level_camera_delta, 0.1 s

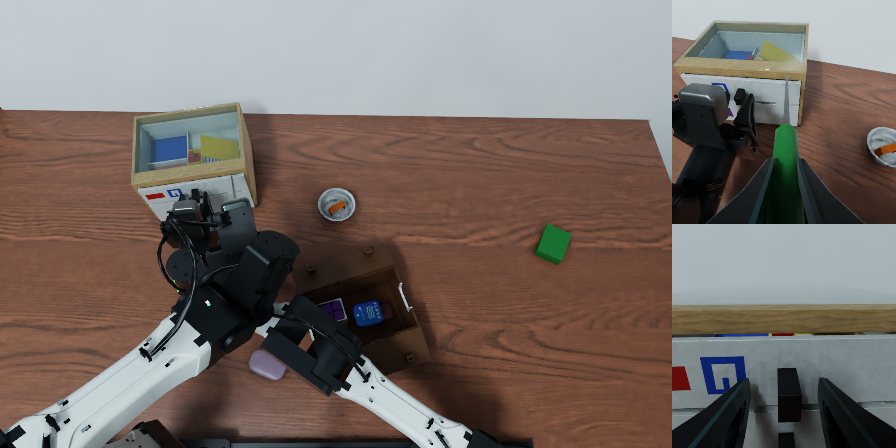R -289 770 452, -12 -9 99, 99 -2 12, 45. L -163 662 326, -26 47 85, 96 2 28, 15. Camera 879, -1 89 46, 100 1 0

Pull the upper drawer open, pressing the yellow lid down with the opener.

R500500500500500500499 L501499500500500499485
